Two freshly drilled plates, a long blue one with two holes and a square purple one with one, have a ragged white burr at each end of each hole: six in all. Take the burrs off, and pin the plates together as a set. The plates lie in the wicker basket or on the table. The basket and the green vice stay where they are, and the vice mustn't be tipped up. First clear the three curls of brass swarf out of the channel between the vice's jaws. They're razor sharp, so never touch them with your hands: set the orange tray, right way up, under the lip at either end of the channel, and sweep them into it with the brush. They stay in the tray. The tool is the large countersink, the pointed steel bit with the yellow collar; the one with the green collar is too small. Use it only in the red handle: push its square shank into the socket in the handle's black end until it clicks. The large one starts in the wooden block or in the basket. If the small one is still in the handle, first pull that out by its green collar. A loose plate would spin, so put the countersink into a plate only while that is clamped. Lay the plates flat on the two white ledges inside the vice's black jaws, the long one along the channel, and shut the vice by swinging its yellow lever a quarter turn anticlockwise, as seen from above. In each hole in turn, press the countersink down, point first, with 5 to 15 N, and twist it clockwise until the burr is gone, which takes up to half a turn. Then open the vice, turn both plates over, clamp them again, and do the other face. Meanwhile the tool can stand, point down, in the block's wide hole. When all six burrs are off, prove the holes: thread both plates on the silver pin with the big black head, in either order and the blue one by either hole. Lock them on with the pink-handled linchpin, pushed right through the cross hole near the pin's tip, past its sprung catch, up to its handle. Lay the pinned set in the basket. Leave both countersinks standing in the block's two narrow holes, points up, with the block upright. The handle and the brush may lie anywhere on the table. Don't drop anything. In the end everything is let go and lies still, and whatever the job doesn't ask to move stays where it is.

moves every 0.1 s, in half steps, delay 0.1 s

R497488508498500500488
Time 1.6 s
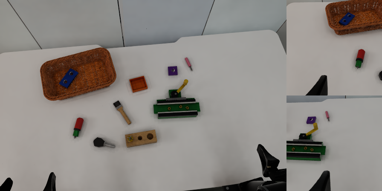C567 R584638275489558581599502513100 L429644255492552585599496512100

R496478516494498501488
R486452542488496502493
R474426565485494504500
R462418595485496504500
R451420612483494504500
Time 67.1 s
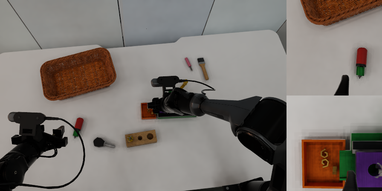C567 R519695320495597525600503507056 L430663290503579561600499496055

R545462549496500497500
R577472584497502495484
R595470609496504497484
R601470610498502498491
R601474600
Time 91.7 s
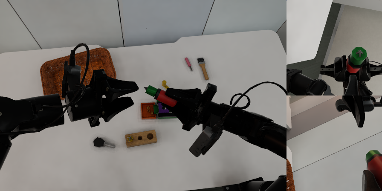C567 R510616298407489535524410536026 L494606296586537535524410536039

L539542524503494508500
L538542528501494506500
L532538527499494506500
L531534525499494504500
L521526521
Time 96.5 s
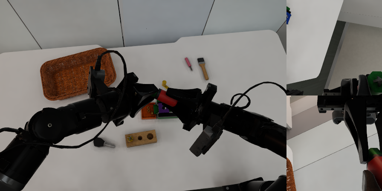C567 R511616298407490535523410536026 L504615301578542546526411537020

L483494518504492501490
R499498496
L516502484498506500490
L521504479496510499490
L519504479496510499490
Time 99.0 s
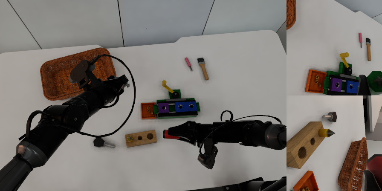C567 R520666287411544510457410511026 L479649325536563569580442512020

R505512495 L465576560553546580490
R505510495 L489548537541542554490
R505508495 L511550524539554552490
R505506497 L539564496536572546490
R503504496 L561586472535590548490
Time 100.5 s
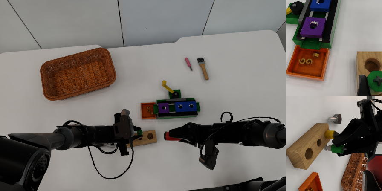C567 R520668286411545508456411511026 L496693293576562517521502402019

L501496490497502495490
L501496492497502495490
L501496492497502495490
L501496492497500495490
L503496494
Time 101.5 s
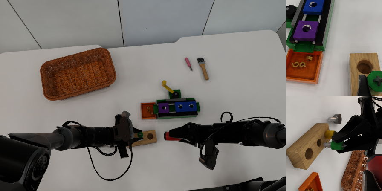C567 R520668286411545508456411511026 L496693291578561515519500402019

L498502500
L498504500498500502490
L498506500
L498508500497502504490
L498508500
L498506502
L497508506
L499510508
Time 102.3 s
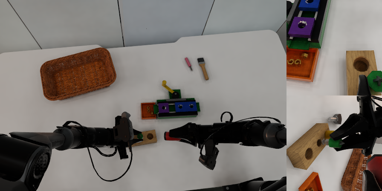C567 R520668286411545508456411511026 L496694290578562513518497402019

L499514508
L499516510
L500518512
L500518512
L498522512
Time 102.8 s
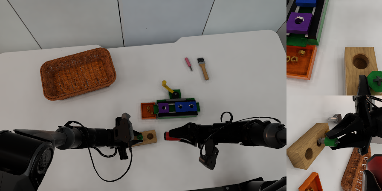C567 R520668286411545508456411511026 L496696289578561512518497402019

L497528510
L495528507503500507490
L491528507501498508490
L489528506501498510490
L489528504500500512490
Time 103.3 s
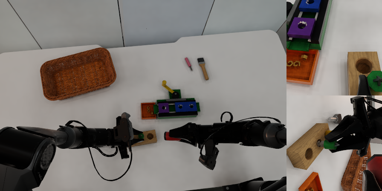C567 R520668286411545508456411511026 L497696291580558513518497402019

L489528504500500512490
L489528504500500512490
L489528504500500512490
L489528504500500512490
L489528504500500512490
L489528504500500512490
L489528504500500512490
L489528504500500512490
L489528504500500512490
L489528504500500512490
L489528504500500512490
L489524504500500512490
L489520504500500512490
L489508504500500512490
L489498504500500512490
L489488504502500512490
L492478503503500510490
L497478504503500507490
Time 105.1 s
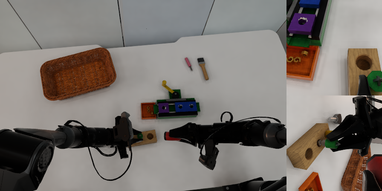C567 R520668286411545508456411511026 L496695291578561513519497402019

L500484502
L500492502
L498496502503502505490
L498498502503502505490
L500498502505502505490
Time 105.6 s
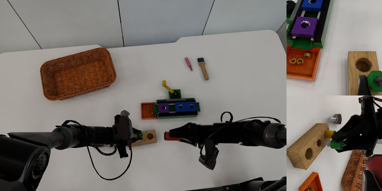C567 R520668286411545508456411511026 L496693291578562513519496402019

L499498504506502503490
L499498504506502503490
hold
hold
hold
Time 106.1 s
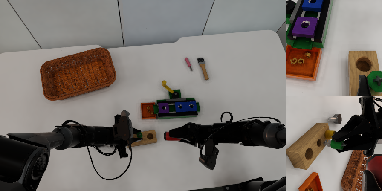C567 R520668286411545508456411511026 L496693291577562513519497402019

hold
hold
L500502502
hold
L500506502
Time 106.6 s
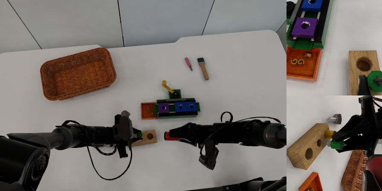C567 R520668286411545508456411511026 L496693291577562513518499402020

L500510502
L500514502
L500516500
L500518500
L500520500
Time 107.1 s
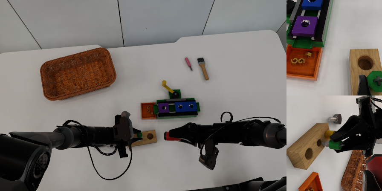C567 R520668286411545508456411511026 L495695291577563514518500402020

L500522500
L502524500
L502522500
L502520500
L502514500
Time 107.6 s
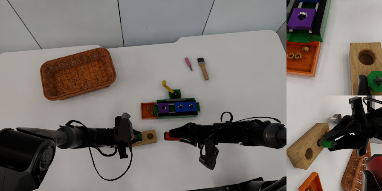C567 R520668286411545508456411511026 L495699291576563514518499402020

L502510502
L502506500
L502504500
hold
hold
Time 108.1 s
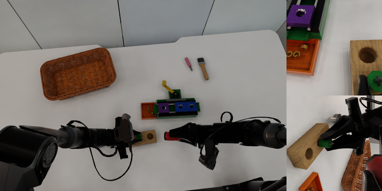C567 R520668286411545508456411511026 L495700291576563514518500402020

hold
hold
hold
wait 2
L502498500500500498514
L502498500500500498512
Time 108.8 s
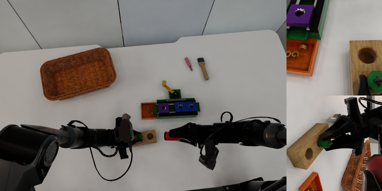C567 R520668286411545508456411511026 L496701291577562513518499402021

L502498500500500500510
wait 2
L496502501
R494492511504502503490 L492498501
R486482524505504505490 L486494500
R472458554514510514490 L470482496
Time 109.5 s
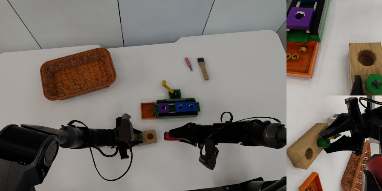C567 R520668286411544509456411511026 L496700291578561513518499402030

R457436585521514523490 L455472491499500504500
R448414604528518530490 L448466484
R448402608529518535490 L446466480
R453400600530518533490 L457476478497492508509
R458402591528516532490 L467484475497484508509
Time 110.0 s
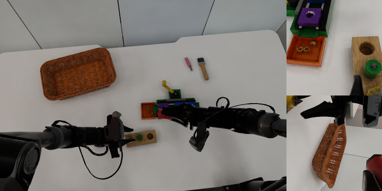C567 R512654305407526525473404501026 L487693291577562515519500402034

R468424564521512523490 L463492462492468513505
R478446543516508516490 L452494453489452517500
R487468522509504509490 L458500457491458517500
R490480511507500507490 L466504467494470513500
R493484507505500505490 L481506481497486510500
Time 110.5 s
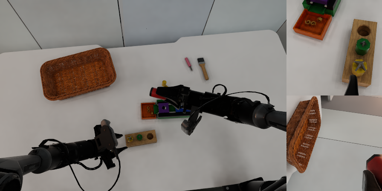C567 R509646313406515531482402495026 L480691284567568529541498409039

R493484505506500503490 L490504488497494506500
R493484507 L495504491
R495484507 L496504489
R495486505 L497504490
R497492504 L497504490
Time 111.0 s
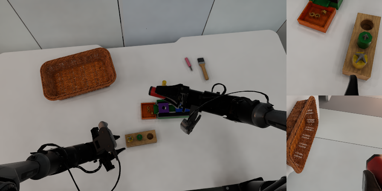C567 R508645314406514531483402493026 L479691283564570531545499411039

R498494502 L497504492
L499502496
hold
hold
hold
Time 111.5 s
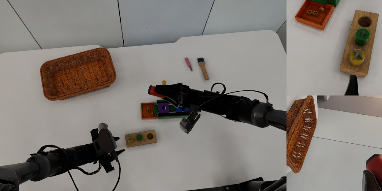C567 R508645314406513531484402492026 L479691282563571531545499411039

L503504507
L508508511
L519520525
L529530539502502500500
L535534539
L535534535
L534532527
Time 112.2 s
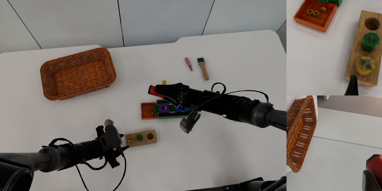C567 R508644314406513532483402492026 L483697287562572530545498411039

L535528525
L527516520505502495500
L522508515505502495500
L514500512505502495500
L513498510
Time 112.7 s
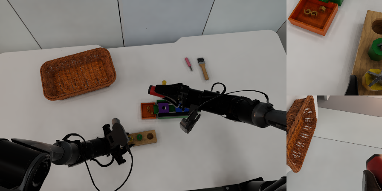C567 R508644314406513532483402492026 L486702289562572530545498411039

L509496509
L509496507
L509496507
L509496507
L507498507502502498461
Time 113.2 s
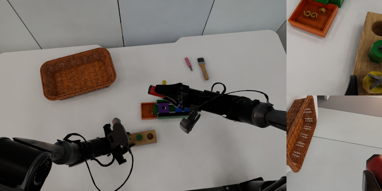C567 R508644314406513532483402492026 L487702289563572531545499411039

L505498505500502498461
L502500502500500500475
L500500498500500500481
L500500500500500500481
L500500498500502500481
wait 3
